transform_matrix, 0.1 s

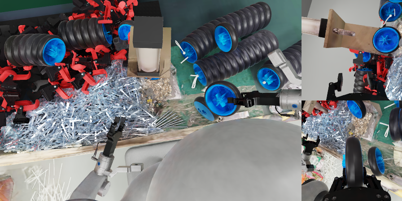R 256 -234 285, 33 67 -67, 39 -74 -55, 31. L 265 169 166, 84 -48 25, 13 -27 -95, 53. Camera 115 74 944, 26 -4 -96, -17 -99 0
right matrix: 0.861 0.390 0.326 0.256 0.084 -0.741 0.666 -0.234 0.502 -0.546 -0.671 0.285; gripper: 0.031
left matrix: -0.525 0.130 0.841 0.265 -0.836 -0.267 -0.480 0.169 0.162 -0.955 0.249 0.166; gripper: 0.053

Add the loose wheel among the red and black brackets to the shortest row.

right matrix: 0.855 0.408 0.320 0.253 0.152 -0.787 0.597 -0.269 0.496 -0.462 -0.735 0.282; gripper: 0.017
left matrix: -0.480 0.144 0.865 0.268 -0.862 -0.260 -0.435 0.186 0.162 -0.955 0.249 0.172
